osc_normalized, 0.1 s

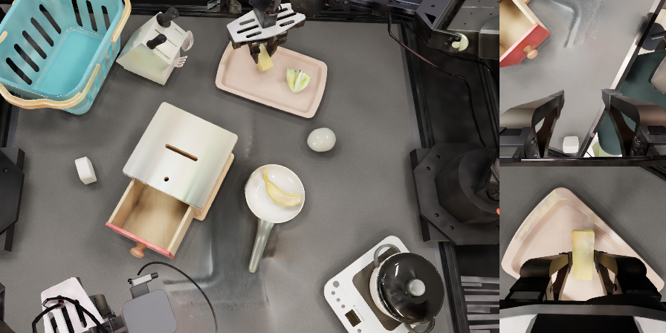R 301 -77 30, -1 -2 -100, 38 -92 1, 24. L -222 161 190, 8 -17 -98, -92 -40 0, 42. Camera -183 40 781, 30 -10 -95, -4 -99 10

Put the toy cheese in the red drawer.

[-0.085, 0.004, 0.121, 0.008, 0.007, -0.022, 0.48, 0.000, 0.000, 0.000, 0.000, 0.000, 0.000, -0.62]
